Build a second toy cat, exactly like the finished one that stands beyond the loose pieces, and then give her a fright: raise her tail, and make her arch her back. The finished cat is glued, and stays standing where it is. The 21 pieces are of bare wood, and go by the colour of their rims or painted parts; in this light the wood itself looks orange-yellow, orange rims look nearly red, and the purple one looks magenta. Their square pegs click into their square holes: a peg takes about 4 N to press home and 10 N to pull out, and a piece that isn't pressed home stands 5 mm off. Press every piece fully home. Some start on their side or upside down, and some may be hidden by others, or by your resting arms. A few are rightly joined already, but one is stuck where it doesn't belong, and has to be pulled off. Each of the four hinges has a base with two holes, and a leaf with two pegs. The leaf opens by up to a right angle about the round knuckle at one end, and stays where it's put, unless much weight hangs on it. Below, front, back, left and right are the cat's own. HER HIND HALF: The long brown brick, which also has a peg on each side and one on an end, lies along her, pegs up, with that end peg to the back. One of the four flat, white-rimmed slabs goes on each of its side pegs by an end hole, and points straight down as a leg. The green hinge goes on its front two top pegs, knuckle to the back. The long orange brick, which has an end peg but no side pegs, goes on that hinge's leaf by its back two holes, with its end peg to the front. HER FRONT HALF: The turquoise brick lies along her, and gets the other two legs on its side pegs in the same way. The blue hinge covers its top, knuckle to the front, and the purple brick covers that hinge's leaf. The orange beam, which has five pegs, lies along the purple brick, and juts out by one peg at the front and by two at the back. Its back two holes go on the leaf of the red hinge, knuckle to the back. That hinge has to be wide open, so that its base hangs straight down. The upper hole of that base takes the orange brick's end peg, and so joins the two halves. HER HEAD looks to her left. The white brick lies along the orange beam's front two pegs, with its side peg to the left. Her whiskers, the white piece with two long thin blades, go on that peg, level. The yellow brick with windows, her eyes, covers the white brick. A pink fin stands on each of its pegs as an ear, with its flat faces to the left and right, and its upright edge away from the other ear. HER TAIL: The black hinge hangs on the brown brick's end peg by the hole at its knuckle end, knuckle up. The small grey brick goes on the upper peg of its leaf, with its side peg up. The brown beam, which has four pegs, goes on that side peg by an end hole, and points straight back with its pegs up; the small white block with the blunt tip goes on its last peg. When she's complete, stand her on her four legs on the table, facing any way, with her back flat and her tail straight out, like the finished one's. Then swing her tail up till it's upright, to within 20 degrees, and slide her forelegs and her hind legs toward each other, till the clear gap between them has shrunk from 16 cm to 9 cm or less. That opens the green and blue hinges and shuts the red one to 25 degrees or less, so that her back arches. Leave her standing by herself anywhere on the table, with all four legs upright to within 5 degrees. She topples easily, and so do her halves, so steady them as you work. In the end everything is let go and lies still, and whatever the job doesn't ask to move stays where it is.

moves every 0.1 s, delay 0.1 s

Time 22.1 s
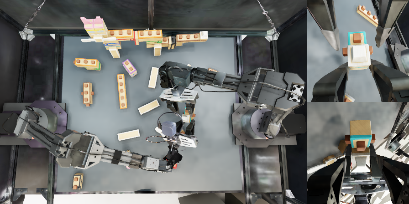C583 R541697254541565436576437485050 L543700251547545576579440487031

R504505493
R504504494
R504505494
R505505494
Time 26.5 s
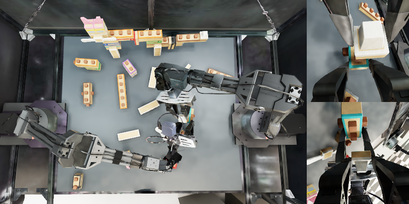C583 R538692251543564436575435486031 L543702250546546576580441487031

L500494501
L500498501
hold
hold
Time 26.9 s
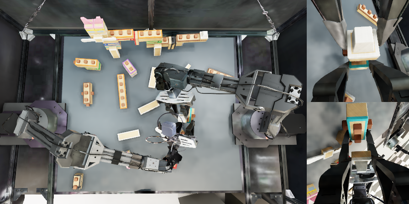C583 R537692252543564436575436485031 L543700250547546576579441487031

hold
L504492493502504501490
L508485485503508502490
L511479476503512502490
L512475470503514502490
L513471463504517501490
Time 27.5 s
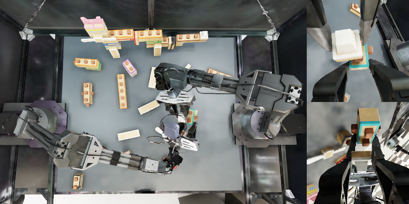C583 R537692252543564436575436485031 L545696247552545573580445477031

L513468461504517501490
L512466459505518501490
L511465458506519501490
L511461456507520500490
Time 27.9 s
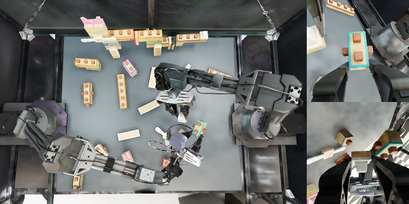C583 R537692252543564436575436485031 L549686235564542564575450458031

L509459455508520500490
L507458454509520499490
L505456453509520498490
L503456454509520498490
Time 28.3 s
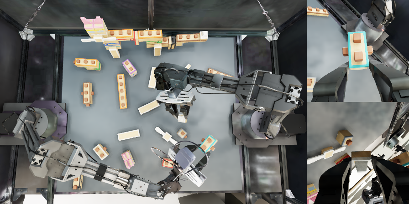C583 R537692252543564436575436485031 L551673221577537551563457435031

L502457455510520498490
L500459457510519498490
L498461460511519498490
L498466466511518498490
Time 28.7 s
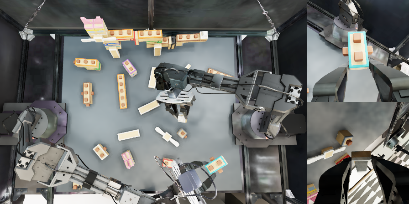C583 R537692252543564436575436485031 L551662208587531538548466419031

L498471470512518498490
L498483480512517500490
L499491487513517501490
L499502497513517503490
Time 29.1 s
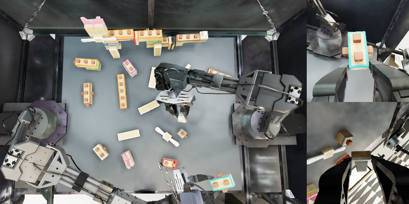C583 R537692252543564436575436485031 L549651198594525521526482405031

L500509507513516504490
L499519519512515505490
L498526523512515507490
L493531523511515508490
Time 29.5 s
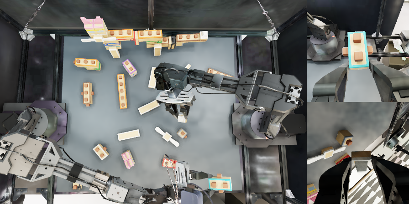C583 R537692252543564436575436485031 L547655201596528506506501400031

L490534522510515508490
L491525515505511506490
L488526513504510506490
L484528514504511507490
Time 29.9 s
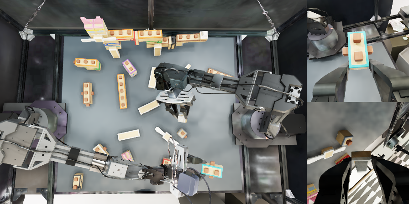C583 R537692252543564436575436485031 L544665209593535495489514402031

L484528513504511507490
L482529516503510507490
L478530515502511508490
L477530513502511508490
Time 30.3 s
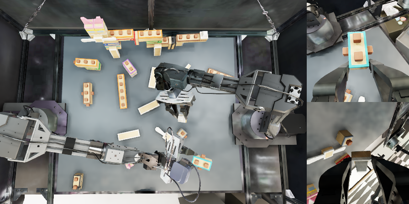C583 R537692252543564436575436485031 L538672214590542486476519405031

L475529511501511507490
L472530511500511507490
L471529510499510508490
L469528509497510508490
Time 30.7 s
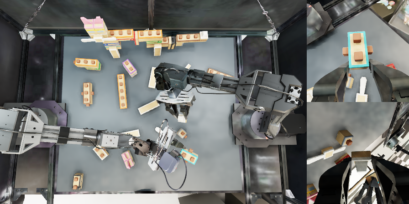C583 R537692252543564436575436485031 L527681220582551474458523412031

L468529507498510508490
L468528505497510508490
L467529504496509508490
L466529503496508508490
